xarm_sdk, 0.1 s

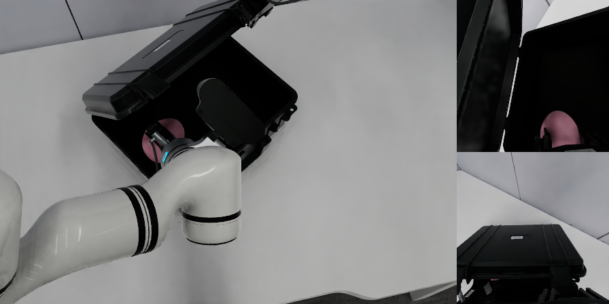R 531 -84 299, 27 17 -95, 55 -83 0, 22. L 461 63 114, 61 12 -78, -58 -60 -55, 42. Camera 106 38 824, 41 -8 -91, -19 -98 0
right.set_servo_cartesian([530.8, -84.4, 299.1, 179.7, -18.4, 33.7])
right.set_gripper_position(311)
left.set_servo_cartesian([461.3, 63.0, 113.5, -144.8, -17.5, -55.8])
left.set_gripper_position(583)

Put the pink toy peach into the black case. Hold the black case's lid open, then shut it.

right.set_servo_cartesian([530.7, -84.5, 298.9, 179.7, -18.4, 33.7])
right.set_gripper_position(154)
left.set_servo_cartesian([462.2, 64.1, 99.5, -145.0, -17.5, -55.9])
left.set_gripper_position(413)
